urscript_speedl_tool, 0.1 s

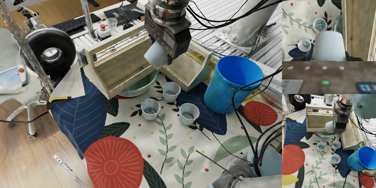R 74 378 468, 0 99 15, -55 -12 83, 79. Camera 705, 1 79 61, 100 -1 0

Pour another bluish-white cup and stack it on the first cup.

speedl(in_tool([-0.024, -0.190, 0.337, 0.58, -1.01, 0.18]), a=5)
rq_move(168)
